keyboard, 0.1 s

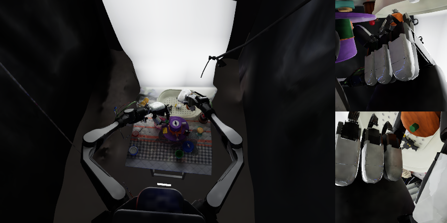R 155 1088 698, 3 99 -16, 59 -15 -80, 42, tips 35 104 72, 37 37 78, 22 74 7, 37 72 -7, 50 71 -23. L 3 1073 575, 71 50 -50, 58 0 82, 19, tips 25 -93 77, 25 -47 78, 19 -76 9, 34 -74 0, 49 -77 -18. Camera 1162, 1 86 52, 100 -1 0

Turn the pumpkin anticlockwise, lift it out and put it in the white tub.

R> a1 f9 s1 x42 L> x19
